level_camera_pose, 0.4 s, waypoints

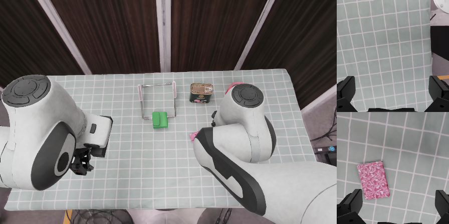R 168 758 227, 0 100 0, 19 0 -98, 85. L -221 618 146, -1 100 -6, -10 -6 -99, 85. Camera 907, -1 92 40, 100 1 0
R542690307500600500519500402085 L445654286499600494490494401085

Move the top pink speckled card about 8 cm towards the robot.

R533717319500600500535500406085
